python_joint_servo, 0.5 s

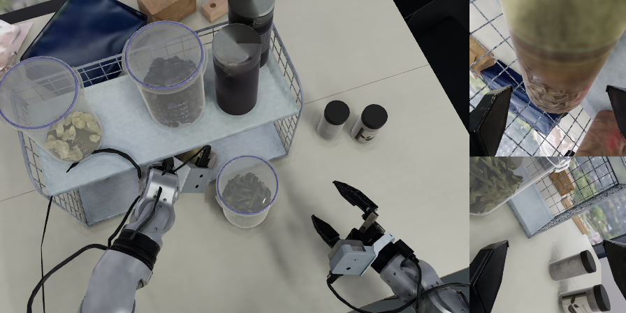R joints 31 -60 -7 -32 -2 -4 -1, 254 -195 114, 91 35 -22, 38 -47 80, 75. L joints -83 21 -81 46 23 13 -38, 457 38 65, 70 -7 -71, -54 59 -60, 74. Camera 128 7 846, 32 -11 -94, -32 -95 0
right.servo_j([0.533, -1.054, -0.122, -0.552, -0.030, -0.074, -0.015])
right.gripper.move(0.075)
left.servo_j([-1.452, 0.367, -1.415, 0.797, 0.403, 0.231, -0.661])
left.gripper.move(0.074)

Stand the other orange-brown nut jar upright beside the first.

right.gripper.move(0.076)
left.servo_j([-1.460, 0.186, -1.420, 1.143, 0.398, 0.075, -0.573])
left.gripper.move(0.080)
